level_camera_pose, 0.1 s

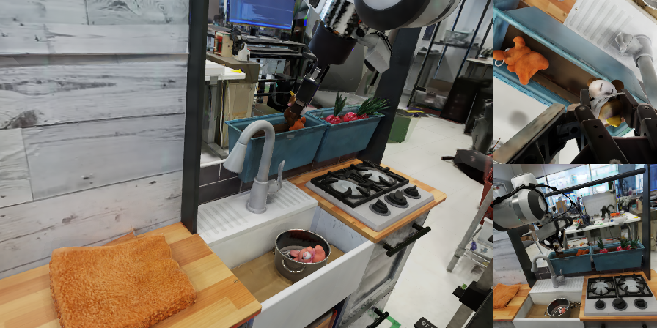R 136 171 656, -20 94 28, -34 20 -92, 36. Camera 519, 6 44 89, 99 -13 0
R534543414480594528466520408036

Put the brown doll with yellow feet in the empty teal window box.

R524544417480594529459518411000
